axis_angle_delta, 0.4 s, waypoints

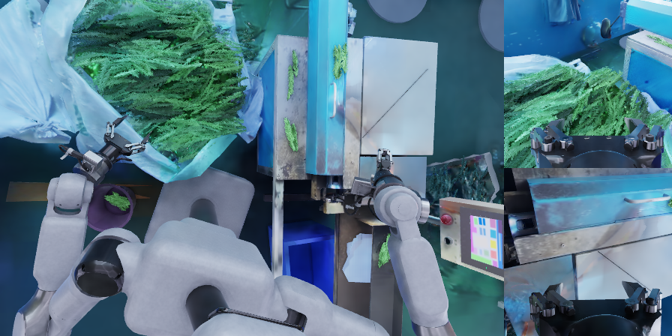R 436 -434 929, 43 -29 -85, 89 31 34, 88. L 297 329 768, 77 -20 -60, -27 -96 -3, 88. Camera 278 97 1717, 1 -18 -98, 33 -93 18

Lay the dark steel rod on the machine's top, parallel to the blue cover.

right position: 1.0 -0.5 -0.3; rotation: -0.21 0.09 0.97 0.8; gripper: 4.8
